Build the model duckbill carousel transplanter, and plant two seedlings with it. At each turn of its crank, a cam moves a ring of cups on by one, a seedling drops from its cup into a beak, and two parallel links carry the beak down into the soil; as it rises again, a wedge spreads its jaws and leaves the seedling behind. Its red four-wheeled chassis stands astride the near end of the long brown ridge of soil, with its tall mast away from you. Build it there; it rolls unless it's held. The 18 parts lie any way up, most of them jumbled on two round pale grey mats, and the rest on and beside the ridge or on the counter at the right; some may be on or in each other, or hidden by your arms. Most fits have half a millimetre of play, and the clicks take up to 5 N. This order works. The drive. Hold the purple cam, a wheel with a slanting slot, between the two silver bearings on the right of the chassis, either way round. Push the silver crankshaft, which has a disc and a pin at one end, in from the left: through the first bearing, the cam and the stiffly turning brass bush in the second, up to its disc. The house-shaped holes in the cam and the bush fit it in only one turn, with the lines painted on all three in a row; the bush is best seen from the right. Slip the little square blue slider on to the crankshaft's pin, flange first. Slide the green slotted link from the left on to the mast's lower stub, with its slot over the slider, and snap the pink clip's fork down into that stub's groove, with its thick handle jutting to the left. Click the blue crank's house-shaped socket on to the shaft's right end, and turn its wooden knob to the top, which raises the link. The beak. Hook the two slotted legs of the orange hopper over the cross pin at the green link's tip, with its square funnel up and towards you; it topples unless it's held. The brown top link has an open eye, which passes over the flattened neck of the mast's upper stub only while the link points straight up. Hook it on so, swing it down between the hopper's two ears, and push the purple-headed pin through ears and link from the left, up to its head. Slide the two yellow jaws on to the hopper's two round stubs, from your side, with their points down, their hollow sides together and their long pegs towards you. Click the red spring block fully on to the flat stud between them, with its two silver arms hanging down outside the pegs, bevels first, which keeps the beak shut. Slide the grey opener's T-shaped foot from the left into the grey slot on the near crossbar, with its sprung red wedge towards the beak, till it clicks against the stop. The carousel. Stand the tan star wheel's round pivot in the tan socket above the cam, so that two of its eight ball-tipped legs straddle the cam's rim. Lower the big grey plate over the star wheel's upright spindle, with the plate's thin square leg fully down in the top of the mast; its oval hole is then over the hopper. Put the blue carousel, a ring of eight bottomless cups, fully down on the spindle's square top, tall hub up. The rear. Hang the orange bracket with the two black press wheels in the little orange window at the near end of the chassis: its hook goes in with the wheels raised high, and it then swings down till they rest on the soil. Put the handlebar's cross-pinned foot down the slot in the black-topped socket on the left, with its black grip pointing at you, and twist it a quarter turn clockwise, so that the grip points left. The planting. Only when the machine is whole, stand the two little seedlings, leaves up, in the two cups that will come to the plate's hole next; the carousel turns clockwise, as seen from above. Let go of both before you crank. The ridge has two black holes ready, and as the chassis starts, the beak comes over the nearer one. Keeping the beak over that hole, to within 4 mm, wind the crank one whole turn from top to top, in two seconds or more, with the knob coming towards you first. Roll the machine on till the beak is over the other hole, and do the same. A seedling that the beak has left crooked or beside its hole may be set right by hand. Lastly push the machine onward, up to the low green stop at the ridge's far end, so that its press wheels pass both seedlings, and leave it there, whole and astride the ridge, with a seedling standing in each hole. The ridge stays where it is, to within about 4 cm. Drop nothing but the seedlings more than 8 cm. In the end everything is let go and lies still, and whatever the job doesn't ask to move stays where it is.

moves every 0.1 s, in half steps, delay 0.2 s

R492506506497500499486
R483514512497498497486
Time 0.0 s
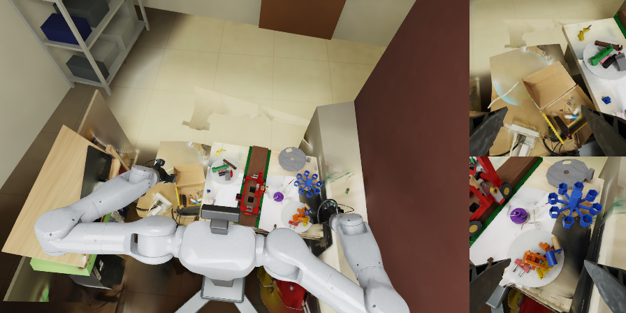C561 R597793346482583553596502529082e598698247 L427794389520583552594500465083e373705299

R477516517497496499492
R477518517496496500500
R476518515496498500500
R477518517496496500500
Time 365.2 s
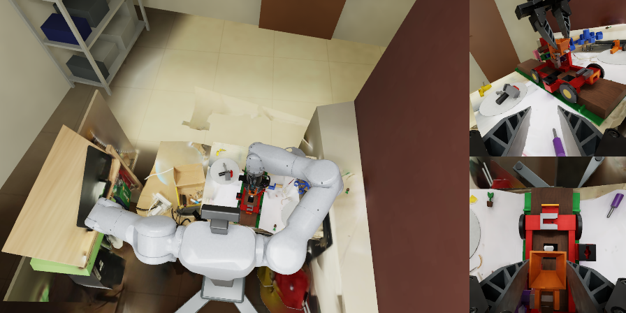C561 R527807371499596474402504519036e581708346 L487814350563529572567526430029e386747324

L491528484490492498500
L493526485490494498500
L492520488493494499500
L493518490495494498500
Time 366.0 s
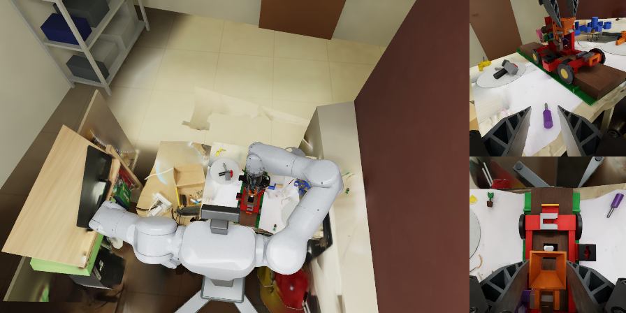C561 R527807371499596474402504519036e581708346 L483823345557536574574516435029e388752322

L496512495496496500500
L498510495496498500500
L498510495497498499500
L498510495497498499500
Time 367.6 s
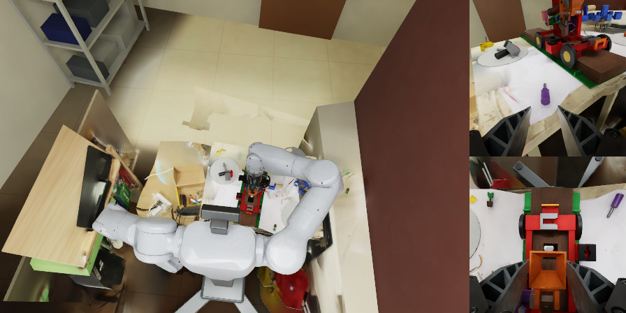C561 R527807371499596474402504519036e581708346 L480830342553542574579509439029e390755321

hold
hold
L505504506
L510508513
L512508517
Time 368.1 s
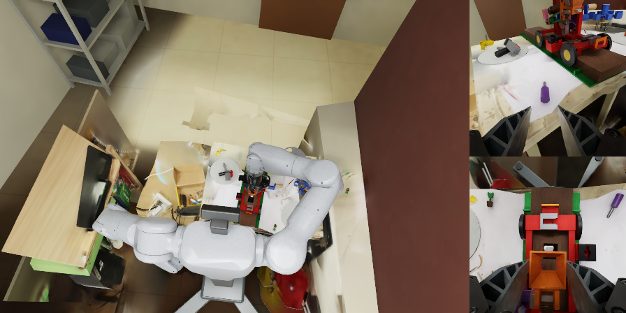C561 R527807371499596474402504519036e581708346 L480831341552542574579508439029e390756321

L512506517
L510504513
L506502508
L506504508
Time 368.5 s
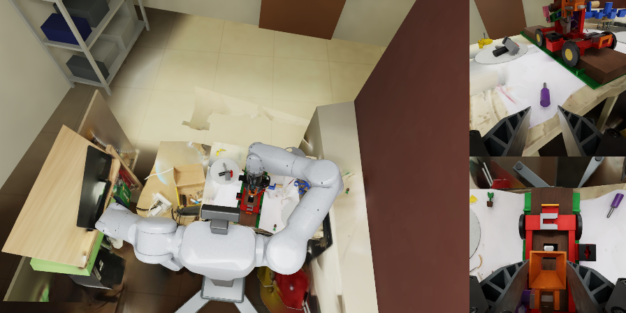C561 R527807371499596474402504519036e581708346 L482832344552542574579508440029e391757322

L507504510
L507504510
L506504508
L506504508
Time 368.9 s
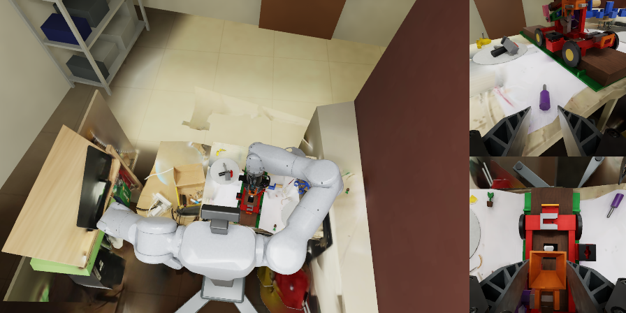C561 R527807371499596474402504519036e581708346 L483833346552542574579508440029e392757323

L506502508
L506502508
L506502508
L506504508
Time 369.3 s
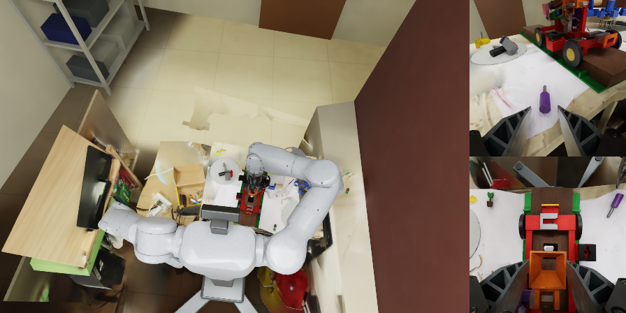C561 R527807371499596474402504519036e581708346 L484834347552542574579508440029e393758324

L503502507
L505502506
L505502506
L505502506
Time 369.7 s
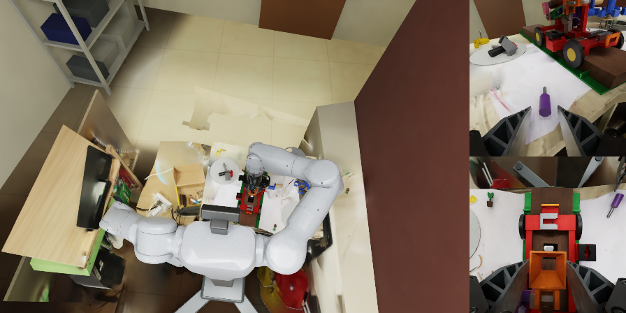C561 R527807371499596474402504519036e581708346 L485835348552542574579508440029e394759324

L505504506
L506504508
L503502507
L502500504
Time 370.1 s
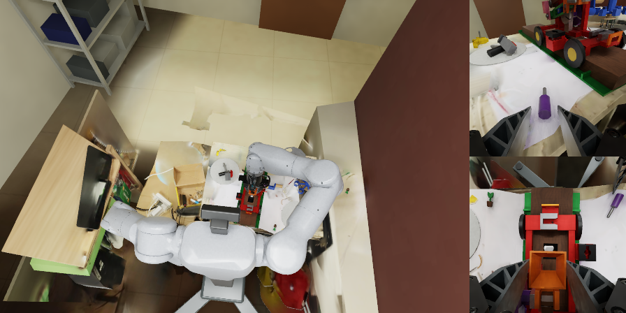C561 R527807371499596474402504519036e581708346 L486835349552542574579508440029e395759325

hold
L501500502501500502471
L501500502501500502471
L501498502500500500484
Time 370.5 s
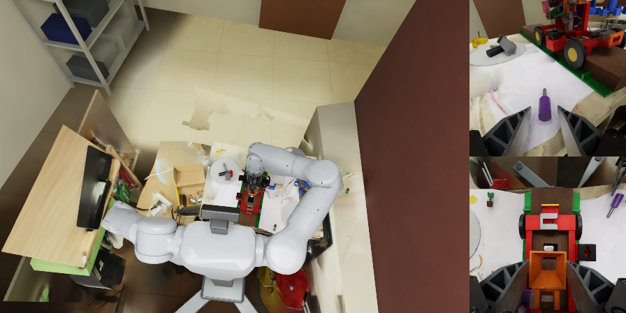C561 R527807371499596474402504519036e581708346 L486836350552542574579509439023e395759325

L500498500500500500487
L500498500500500500487
L500500500500500500487
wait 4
L500472500
L501446502500504500490
L513444518498518496490
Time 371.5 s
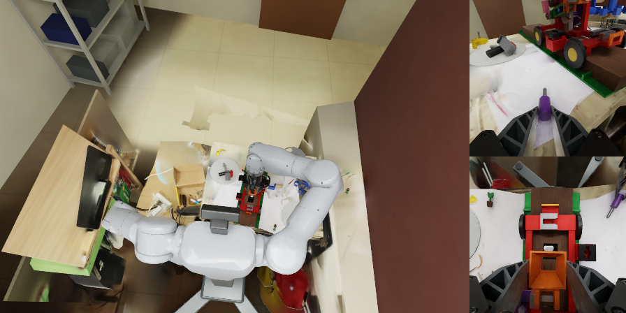C561 R527807371499596474402504519036e581708346 L486835350552542574579509439014e394758325

L520458535499530494490
L512470541502526495490
L508480532501520497490
L509484525501518497490
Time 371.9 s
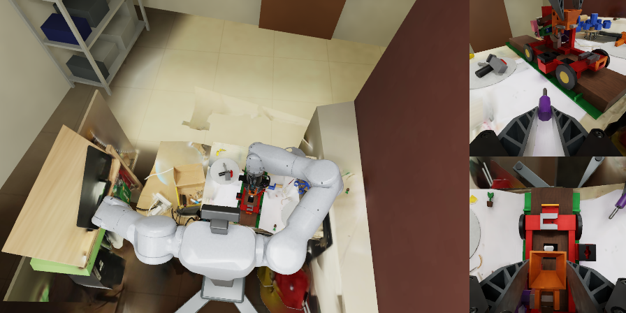C561 R527807371499596474402504519036e581708346 L490825354564541565569506428014e389750327

L511484524501516497490
L509488525501516497490
L510486526501518497490
L509486529501518497490
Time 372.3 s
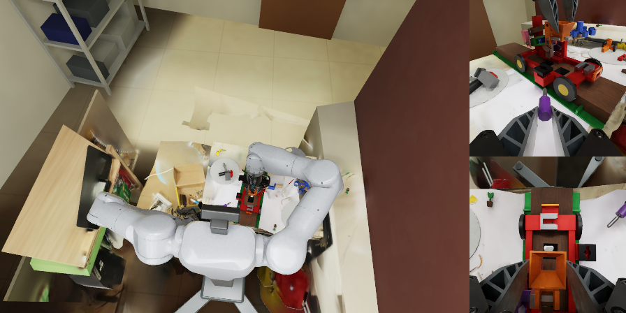C561 R527807371499596474402504519036e581708346 L493822358573539555559504419014e387744329

L508486527501516497490
L508486527501516497490
L508484527501518497490
L509484529503518497490
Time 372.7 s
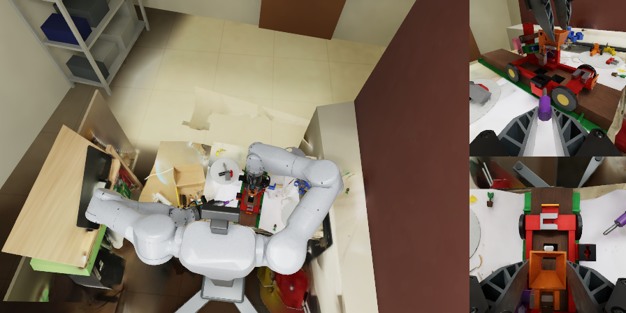C561 R527807371499596474402504519036e581708346 L495820362581538544547502412014e386740331

L509486529503516497490
L510488528501516497490
L514486527500518496490
L514484527500520496490
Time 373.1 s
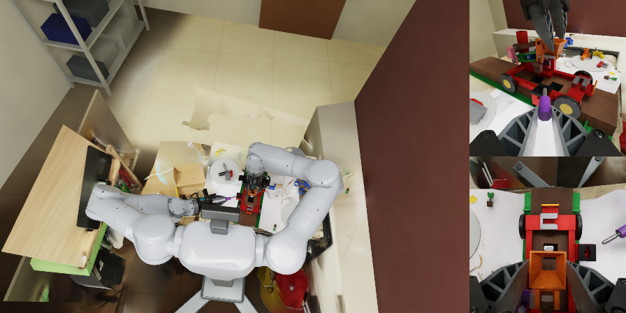C561 R527807371499596474402504519036e581708346 L497817366587536533535501406014e387737334

L511486526501518497490
L512484527503516497490
L513486525503518497490
L514486527501518497490
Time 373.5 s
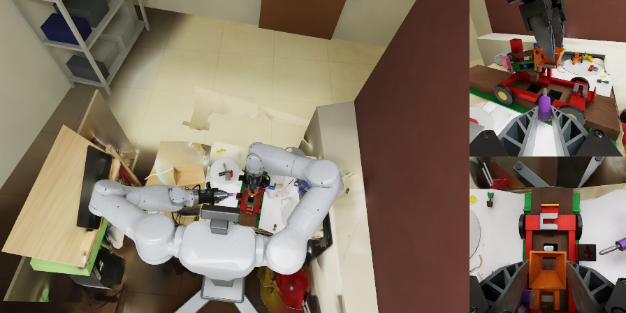C561 R527807371499596474402504519036e581708346 L500814370592533521522500402014e389736338

L513486525501518497490
L513484525500518496490
L514486527500518496490e522508521
L514486527503518497490
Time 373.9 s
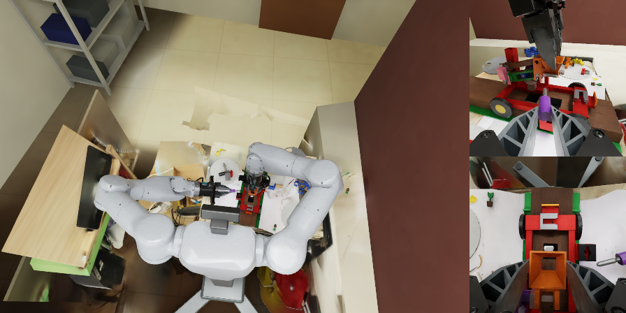C561 R527807371499596474402504519036e581708346 L502811374595531508508499400014e393736342

L513488525501516497490
L508494514499510498490
L509492516501508497490
L510494513501512497490
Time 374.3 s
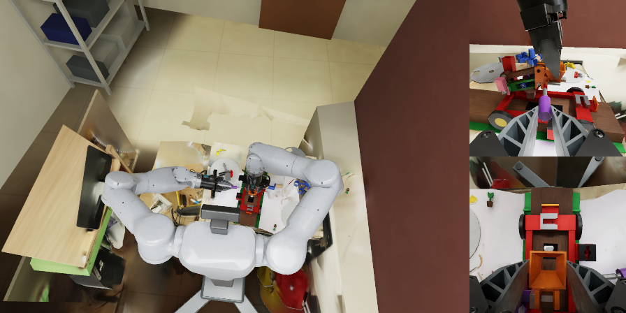C561 R527807371499596474402504519036e581708346 L504809379596529496496499400014e397737346

L514490516501512497490
L514492516501510497490
L511492515501510497490
L510494513499510498490
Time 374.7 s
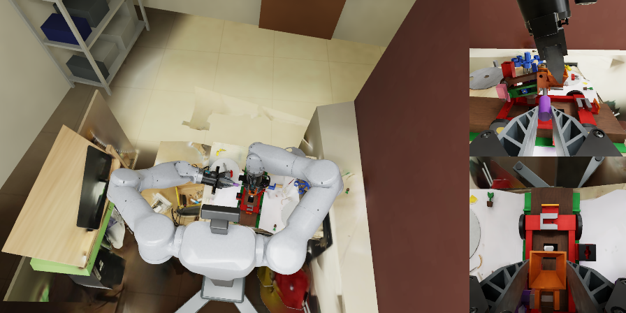C561 R527807371499596474402504519036e581708346 L506807381596527489488499401014e401738349

L507496510
L509498505
L511500500
L513500499
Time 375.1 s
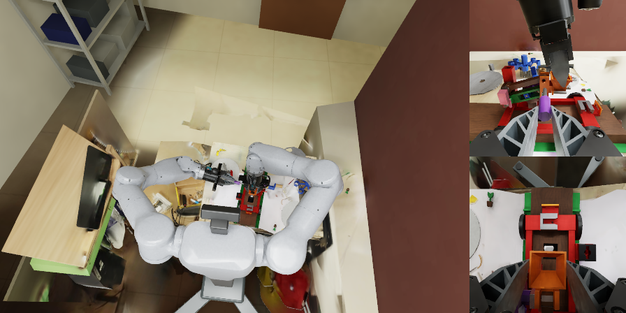C561 R527807371499596474402504519036e581708346 L508806383595526483483499401013e404738352

L511500500502502499490
L510502498
L511502500
L510502498
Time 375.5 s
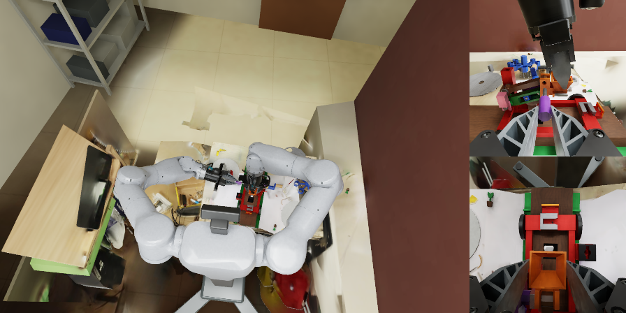C561 R527807371499596474402504519036e581708346 L510806383595526483483500402013e405739352

L510502498
L510502498
L510502498498502501490
L510502498
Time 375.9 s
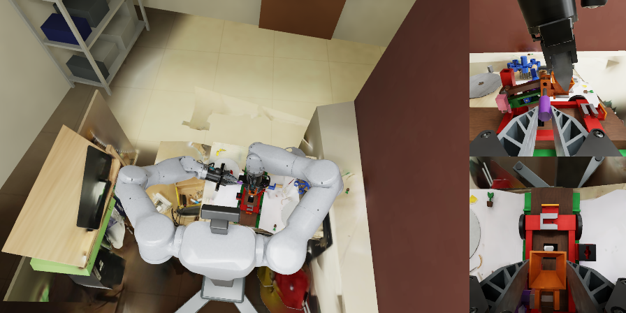C561 R527807371499596474402504519036e581708346 L511806383595526483482500402013e406739353

L511502500
L511502500
L506502499
hold
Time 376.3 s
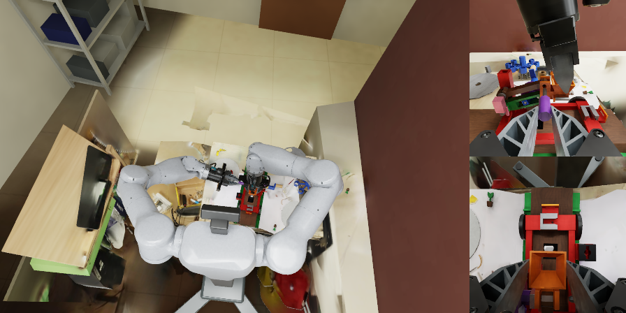C561 R527807371499596474402504519036e581708346 L513806382595526482481499402013e408739354

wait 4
L503502501
L506502499
L508500499
L507500497
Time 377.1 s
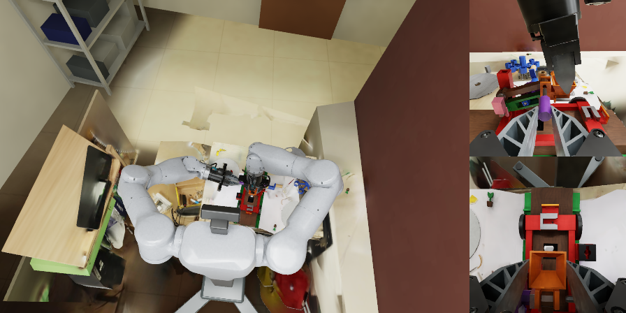C561 R527807371499596474402504519036e581708346 L514807382595526482482499402014e408740354

L507500497
L509498496
L509498496
L509498496
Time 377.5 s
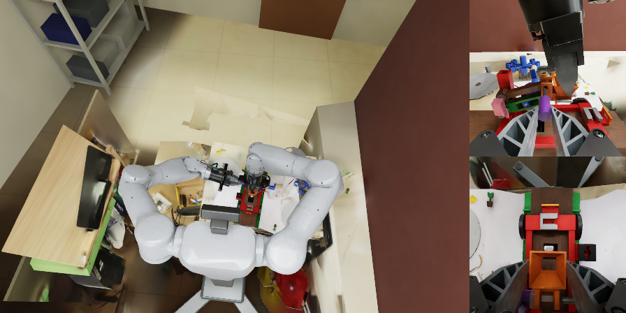C561 R527807371499596474402504519036e581708346 L515807382595526482482499402014e409740354

L510498498
L510498498
L510498498
L510498498502502499490
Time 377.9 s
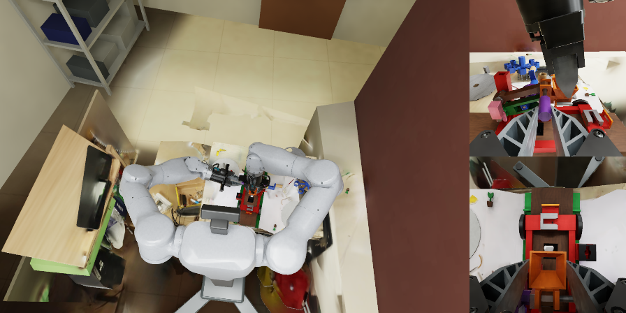C561 R527807371499596474402504519036e581708346 L517807382595526482482499402014e410740354

L510498498
L508500499
L508500499
L508498499
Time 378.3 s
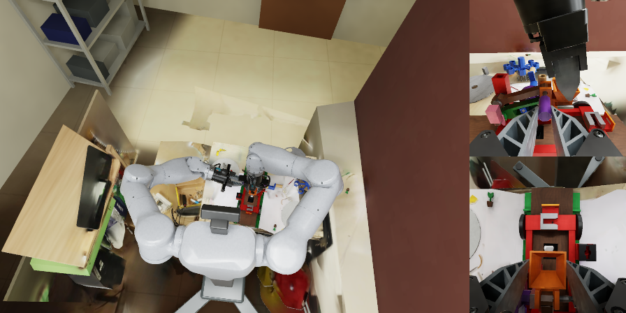C561 R527807371499596474402504519036e581708346 L518807382595526482481500402014e411740355

L510498498
L510498498
L510498498
L510498498
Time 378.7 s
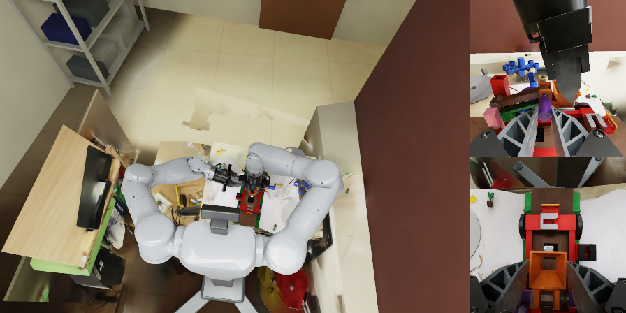C561 R527807371499596474402504519036e581708346 L520807381595526481481500402014e411741355

L512498497
L507498497
L507498497
L509498496
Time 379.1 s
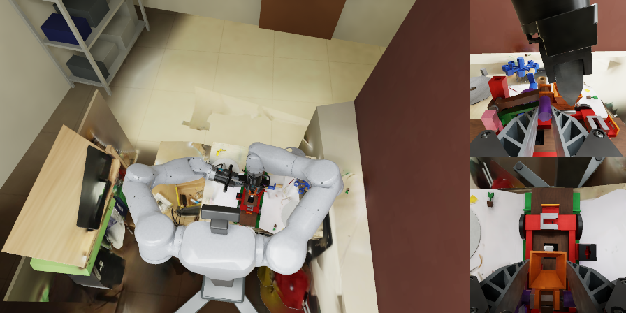C561 R527807371499596474402504519036e581708346 L521807381595526482481500402014e412741356

L507498497
L505498498
L504498498
L503498497
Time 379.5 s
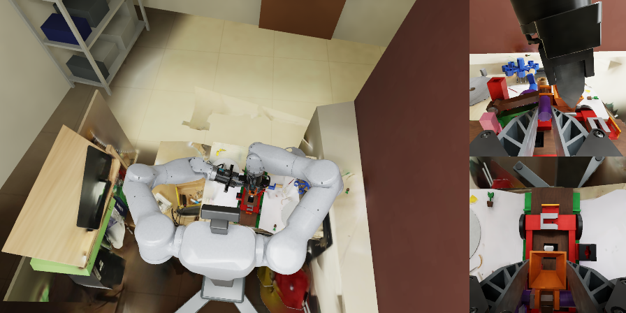C561 R527807371499596474402504519036e581708346 L522807381595526482481500402014e412741356

L503498497
L503498497
L501498497
hold
R500500500500500500514 L501498497499500498514
R500500500500500500513 L501498497499500498513
R500500500500500500511 L501498497500500500510
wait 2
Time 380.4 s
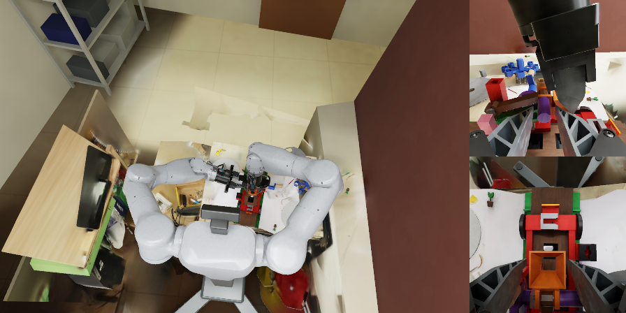C561 R527807371499596474402504519047e581708346 L522807380595526482481500402024e412741356

L497502503
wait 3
R501488502 L490498502
R500476504 L480498505
R501470508 L476496504
R501468508 L477496504
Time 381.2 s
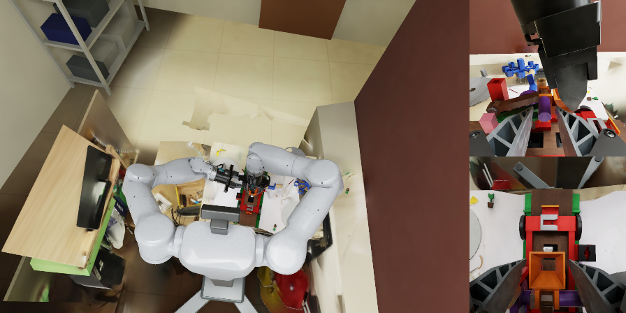C561 R527806371499596473402504519047e581708346 L521806381595526482481500402025e412741355

R502474505 L484498503
R511484500505500498500 L483500506
R522492495506500495500e511476486 L476500511500498500500
R529492491508500494500e513474485 L472502517503494501500
